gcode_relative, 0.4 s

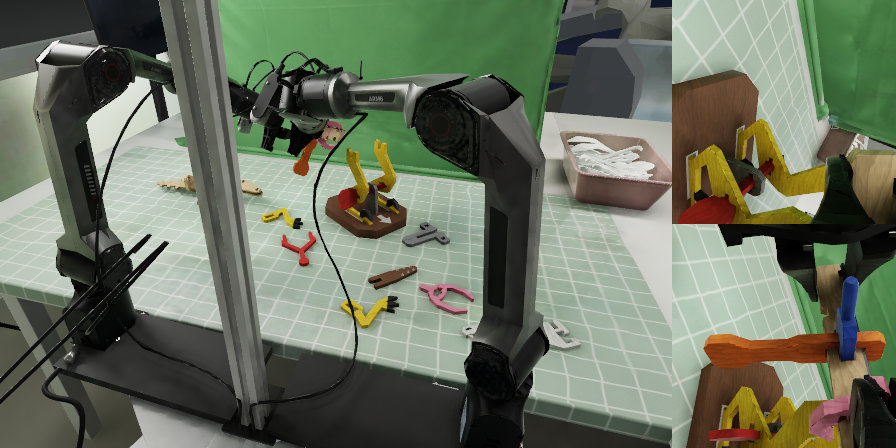R 355 66 253, 84 23 -49, 54 -30 79, 11. L 463 131 201, 66 -53 -53, 49 -22 84, 24. Camera -390 -207 531, 81 25 -54, 29 -96 0

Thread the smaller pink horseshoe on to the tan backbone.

T1 G91 G1 X0.4 Y0.1 Z0.5 A0.3 B0.1 C-0.1 S0.0
T2 G91 G1 X0.0 Y0.0 Z0.0 A0.0 B0.0 C0.0 S0.0
